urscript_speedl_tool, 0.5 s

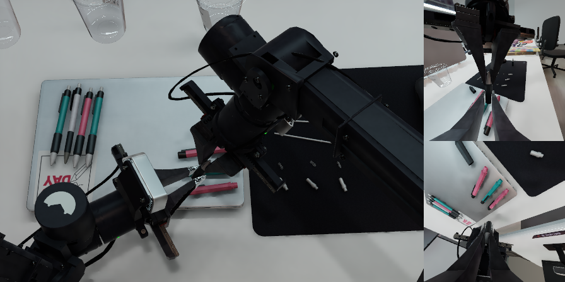R -21 716 318, -40 91 -8, 65 22 -73, 9. L -41 745 312, 87 7 49, 48 13 -87, 12. Camera 849, -2 90 44, 100 2 0

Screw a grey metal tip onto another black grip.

speedl(in_tool([0.000, -0.001, -0.008, 0.03, 0.02, 1.13]), a=5) # right
rq_move(255) # right
speedl(in_tool([0.000, 0.000, 0.000, 0.00, -0.01, -0.01]), a=5) # left
rq_move(255) # left
